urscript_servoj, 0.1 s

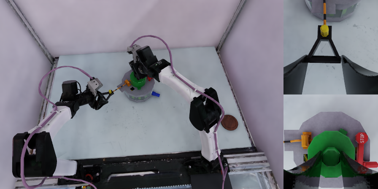R joints 33 120 107 -30 -2 -1, 468 -1 168, 60 42 -68, 56 -83 -1, 28. L joints -3 86 47 -4 43 34, 360 189 123, 51 -71 -49, -82 -58 -1, 55. Camera -91 5 923, 49 -2 -87, -7 -100 -1
servoj([0.5816, 2.0860, 1.8636, -0.5305, -0.0352, -0.0089]) # right
rq_move(170) # right
servoj([-0.0483, 1.4984, 0.8198, -0.0772, 0.7498, 0.5864]) # left
rq_move(86) # left

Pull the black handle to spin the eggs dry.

servoj([0.5814, 2.0952, 1.8623, -0.6060, -0.0418, -0.0006]) # right
rq_move(206) # right
servoj([-0.1357, 1.5713, 0.8781, -0.0122, 0.6613, 0.4943]) # left
rq_move(123) # left
